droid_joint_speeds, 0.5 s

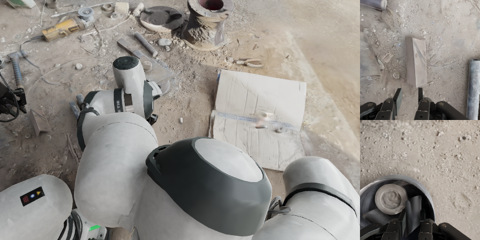R joints -75 -54 120 -116 63 128 25, 390 118 28, 0 -1 -100, -29 -96 1, 24. L joints 35 2 -2 -144 0 145 2, 390 557 135, 0 0 -100, 50 -87 0, 29. Camera -1 3 759, 49 -5 -87, -3 -100 4

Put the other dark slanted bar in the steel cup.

[0.00, -0.01, 0.00, 0.01, 0.00, -0.01, 0.00, 0.59, 0.00, 0.00, 0.00, 0.00, 0.00, 0.00, 0.00, 0.67]
